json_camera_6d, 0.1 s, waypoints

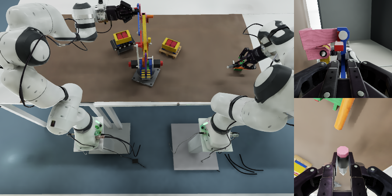R 558 -206 1026, -40 25 88, 24 96 -17, 23. L -53 -473 920, 100 -5 -3, -4 -36 -93, 10. Camera 982, -2 -42 -91
{"right": {"position": [0.558, -0.206, 1.026], "rotation": [0.886, -0.140, 0.441, 0.236, 0.957, -0.170], "gripper": 0.023}, "left": {"position": [-0.053, -0.473, 0.920], "rotation": [-0.036, -0.933, 0.357, -0.044, -0.355, -0.934], "gripper": 0.010}}

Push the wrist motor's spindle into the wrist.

{"right": {"position": [0.528, -0.249, 1.009], "rotation": [0.824, -0.284, 0.491, 0.354, 0.934, -0.053], "gripper": 0.000}, "left": {"position": [-0.053, -0.473, 0.921], "rotation": [-0.036, -0.931, 0.364, -0.034, -0.363, -0.931], "gripper": 0.000}}
